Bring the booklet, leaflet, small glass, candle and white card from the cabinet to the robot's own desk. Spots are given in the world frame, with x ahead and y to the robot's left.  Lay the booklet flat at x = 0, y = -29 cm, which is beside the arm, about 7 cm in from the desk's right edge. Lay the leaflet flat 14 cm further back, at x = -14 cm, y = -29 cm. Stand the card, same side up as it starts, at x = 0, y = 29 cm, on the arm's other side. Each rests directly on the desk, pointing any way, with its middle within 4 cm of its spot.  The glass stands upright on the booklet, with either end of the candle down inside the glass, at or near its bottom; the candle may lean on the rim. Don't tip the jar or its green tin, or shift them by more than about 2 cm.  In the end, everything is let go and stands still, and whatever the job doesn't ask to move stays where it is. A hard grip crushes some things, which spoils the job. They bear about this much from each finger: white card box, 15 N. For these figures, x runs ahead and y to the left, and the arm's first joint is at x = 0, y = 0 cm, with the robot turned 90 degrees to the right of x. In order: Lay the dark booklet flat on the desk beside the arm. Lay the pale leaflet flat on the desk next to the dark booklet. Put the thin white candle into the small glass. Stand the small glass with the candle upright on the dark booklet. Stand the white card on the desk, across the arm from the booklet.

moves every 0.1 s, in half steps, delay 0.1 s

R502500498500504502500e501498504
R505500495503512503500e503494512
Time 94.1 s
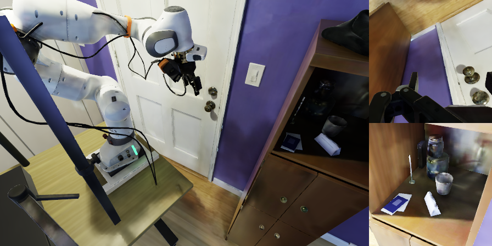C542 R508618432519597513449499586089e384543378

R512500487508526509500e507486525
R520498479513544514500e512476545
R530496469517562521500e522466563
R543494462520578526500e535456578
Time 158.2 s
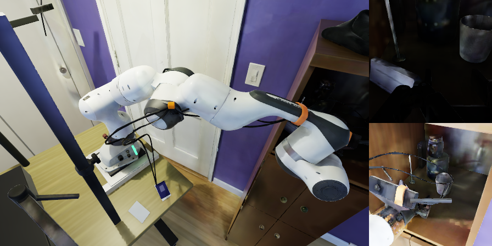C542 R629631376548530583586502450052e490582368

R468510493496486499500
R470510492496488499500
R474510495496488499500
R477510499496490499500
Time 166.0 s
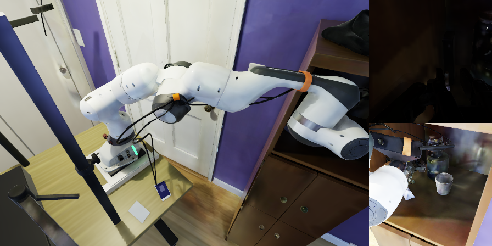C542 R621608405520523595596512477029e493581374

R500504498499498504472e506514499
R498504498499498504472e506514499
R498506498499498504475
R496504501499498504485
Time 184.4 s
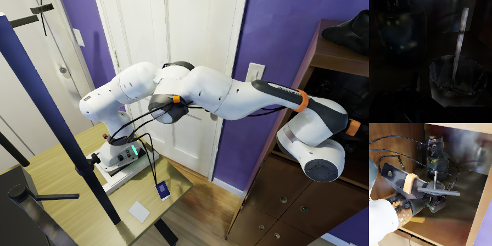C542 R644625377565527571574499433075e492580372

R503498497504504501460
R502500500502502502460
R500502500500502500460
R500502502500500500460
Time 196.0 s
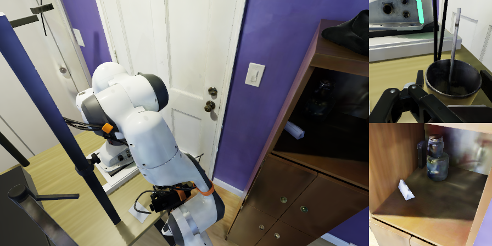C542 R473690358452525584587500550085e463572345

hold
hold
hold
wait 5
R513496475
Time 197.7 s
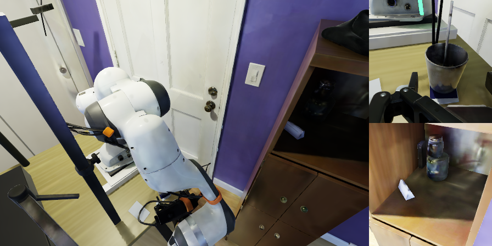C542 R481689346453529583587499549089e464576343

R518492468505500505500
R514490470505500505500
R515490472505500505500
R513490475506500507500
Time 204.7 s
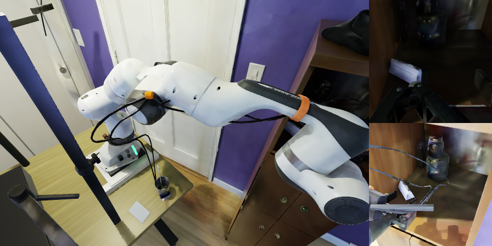C542 R618613357550530582585500448060e482573362

R488536568498472500469
R490538570498472500479
R492536565498472500490
R493530551498474500500
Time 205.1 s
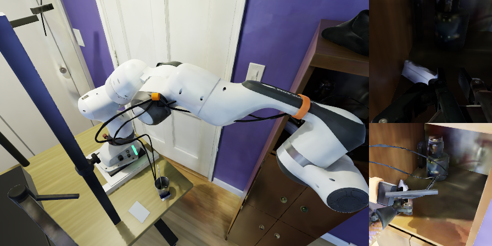C542 R616618369539530587591501459024e485575364

R498528546498478498500
R500528539498480498500
R502526536498482498500
R502522528498484498500
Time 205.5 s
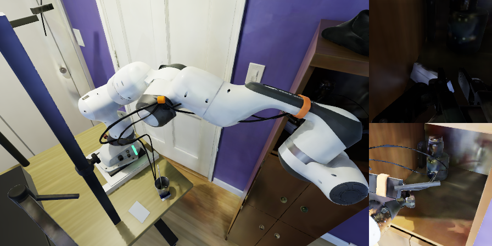C542 R616620376533530590594501466025e487578365

R503520524498486498500
R504520518496488499500
R503520516496488501500
R503518516496490501500
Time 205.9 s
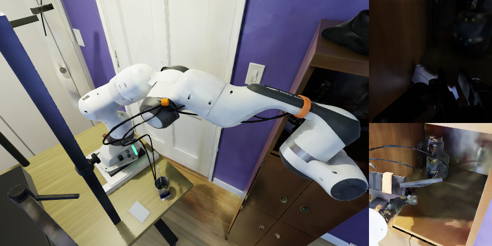C542 R616622379530530591595501469025e488580366

R503518516498490500500
R504518518498490500500
R503518514498492500500
R502516508498492500500
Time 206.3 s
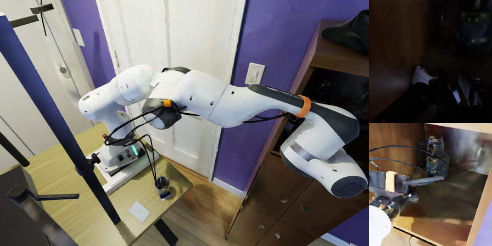C542 R617623382528530591596500470025e489581367

R500514502496492501500
R500510500496492501500
R500510500496494501500
R498510500498494500500
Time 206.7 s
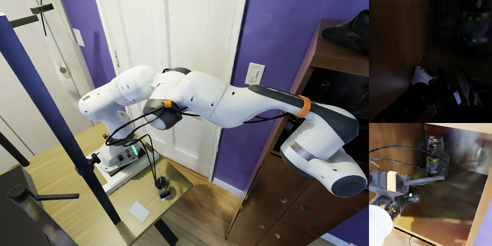C542 R617624383527530591596500471025e490582367

R502506500
R505496497
R507486492
R507482492
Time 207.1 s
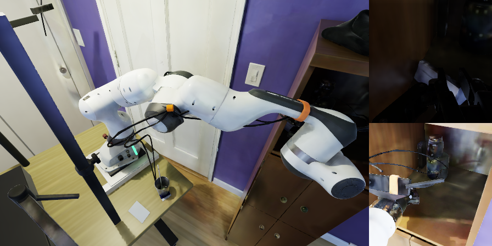C542 R616627383525530592596501474025e491585367

R505484493
R502488498
R500496500
hold
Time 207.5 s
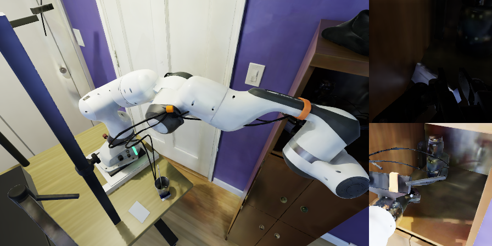C542 R617625382525531592596500473025e491586367

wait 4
R498506500
R498510498
R500512498
R499514496
R499516496
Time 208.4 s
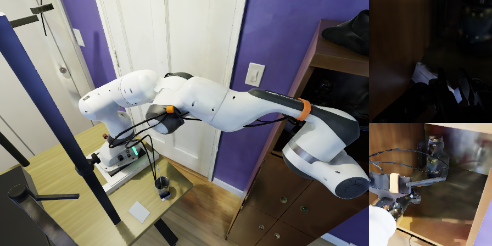C542 R617626383525530592596501473025e491586367

R499518496
R501520496
R501520496
R501520496
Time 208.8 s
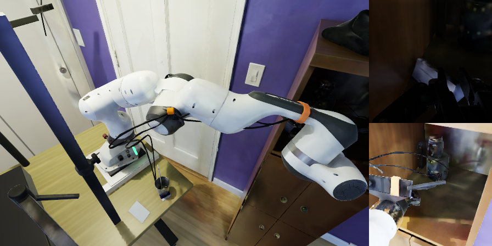C542 R617628383525530592596502473025e492587367

R501520496
R503522495
R503524495
R503528495
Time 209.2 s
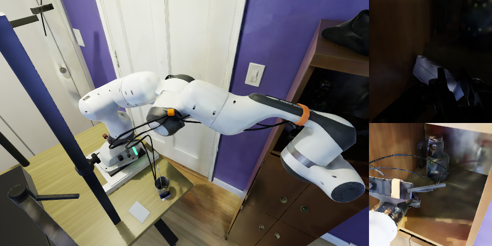C542 R617629383525530592596503473025e492588367

R503532495497500495500
R503538495
R500500500500500500500
hold
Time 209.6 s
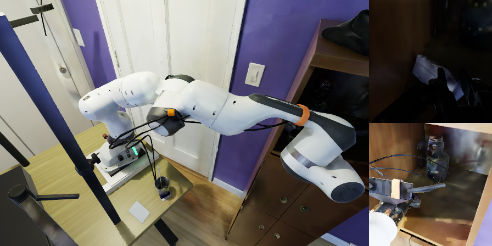C542 R617630383525530592596502474025e492588367

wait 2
R500508500498500498500
R500514500497500497500
R500514500
R500514500
R500516490497504497500
R498518480497508497500
R497518468497512497500
R497518458497514497500
R496514452497518497500
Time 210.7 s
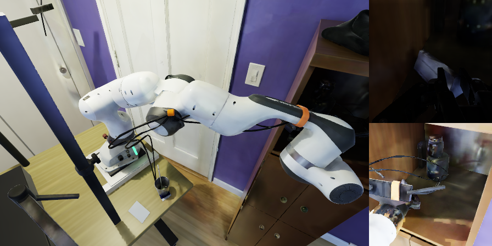C542 R617632381527531591596502471025e491587366

R496506452497520497500
R495500456499520496500
R495494460499520496500
R494494464499518496500
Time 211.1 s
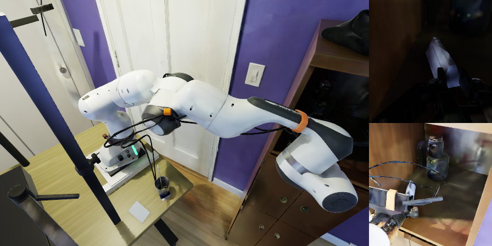C542 R617634375533531589594502465025e489584364

R495494475499514496500
R495494478499514496500
R497494478499514496500
R499494476499516496500
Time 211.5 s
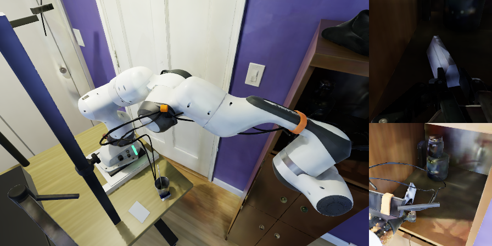C542 R616634372537532588592502461025e487581364

R498494472499516494500
R496494474499514494500
R496494480501512496500
R497494486501510496500
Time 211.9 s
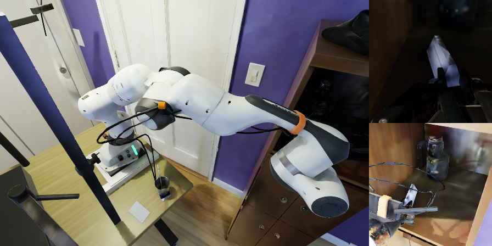C542 R616634370540532586590502457025e486579363

R500494490499508496500
R500494492499508496500
R500494492499506496500
R499494494499506496500
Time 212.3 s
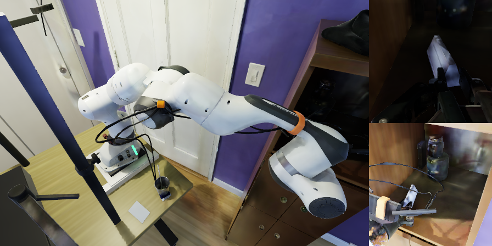C542 R616634369541531585590502456025e485577363

R497494497
R498494500
R498494502
R500496502
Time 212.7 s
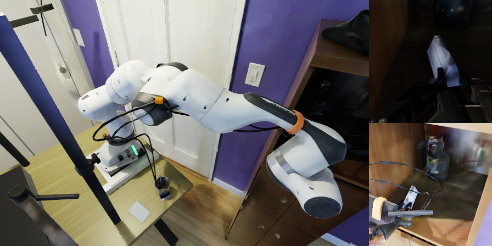C542 R616633368544531584589500454025e484575364

hold
hold
hold
hold
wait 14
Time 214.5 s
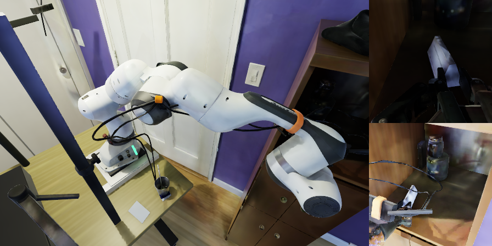C542 R616633368544531584589500454025e484575364

hold
hold
hold
hold
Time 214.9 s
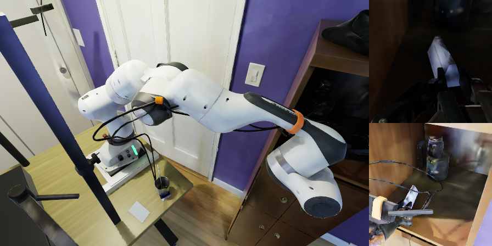C542 R616633368544531584589500454025e484575364

hold
R499492504500492500516
R497484507502486500516
R499480515502480500513
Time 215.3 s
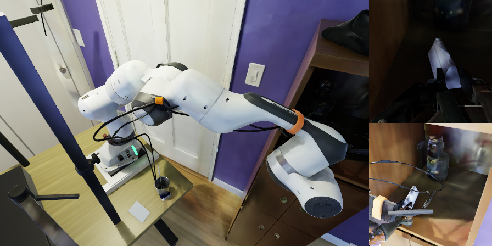C542 R616631369543530585589499455037e485577363

R501484522500478502500
R505496532499480504500
R508504537497484507500
R508510537495488507500
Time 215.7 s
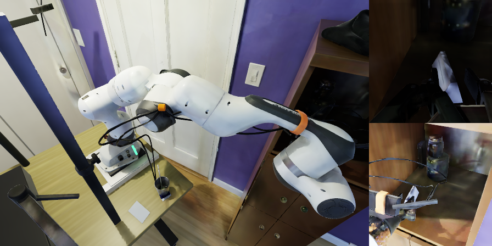C542 R617628372537527589593498463041e487581363

R502510526495490507500
R498510521495492507500
R496508517495492507500
R496508517495492507500
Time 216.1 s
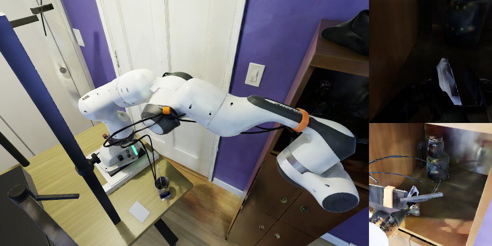C542 R619628376534527590594498465041e489584365

R496508519495492507500
R496508521495492507500
R496508519495494507500
R495510513495494507500
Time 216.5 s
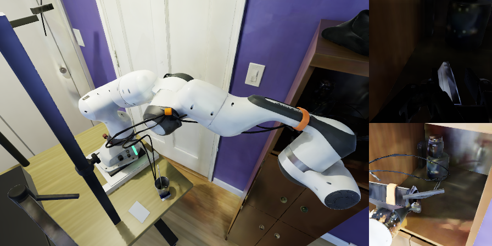C542 R619628378533526591594498467041e490586365

R491510508495496507500
R491510504495496507480
R491510504495496507480
R491508504495496507483
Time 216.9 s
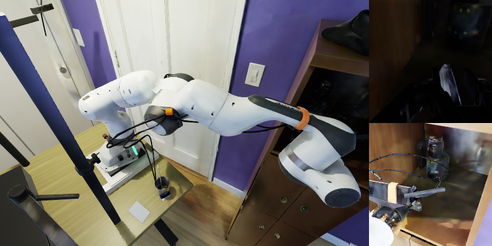C542 R619628379532526591594498467028e491586366

R493506504495496505493
R497504503
hold
hold
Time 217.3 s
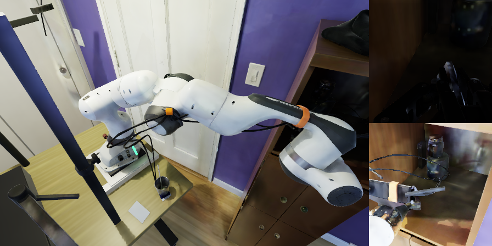C542 R619629380530529591595500469020e491586366

hold
hold
hold
hold
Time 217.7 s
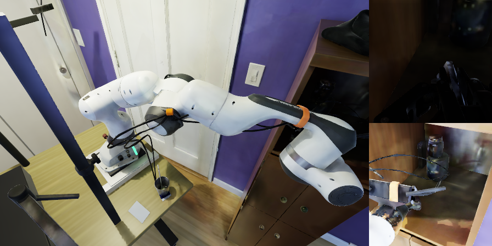C542 R619629380530529591595500469020e491587366

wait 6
R498506500
R498512500
R498518500
R498522500
R500524500
R500524500
R500526500
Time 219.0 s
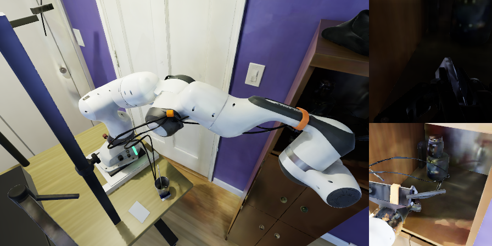C542 R618631380529529591595501469020e491588366

R500526500
R502528500
R502532500
R502536500
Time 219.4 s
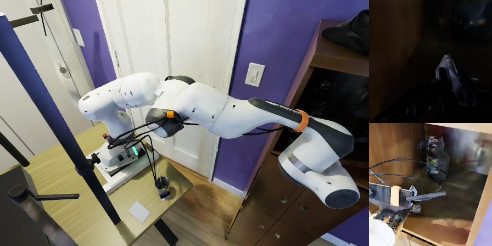C542 R618632380529529591595502469020e491588366

R502542500
R502548500
R502554500
R502558500
R502564500
R502570500
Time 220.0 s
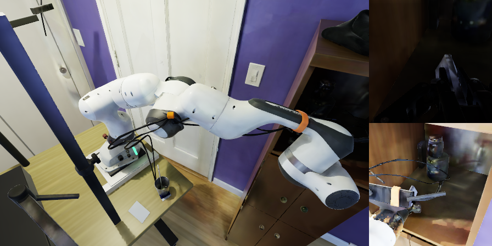C542 R618632380529528591595501469020e491589365

R502576500
R502580500
R500500500500500500500
hold
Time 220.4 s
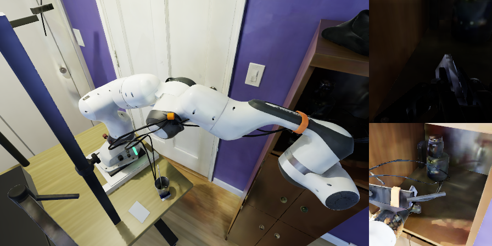C542 R618632380529528592595501470020e492590365

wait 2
R481480469
R462458439496500499500
R445458418
R435462406
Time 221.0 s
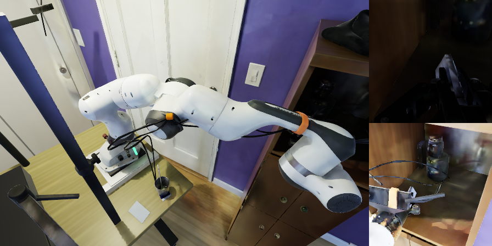C542 R616630374529529591595500470020e490589363

R431472408
R447486436
R447492444500496500500e478490474
R445496446
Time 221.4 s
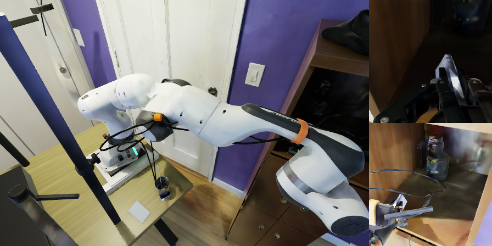C542 R607627361529529591595502469021e486587358

R439496437500494498500
R452494447499496496500
R444498449499494494500
R433502455501490494500
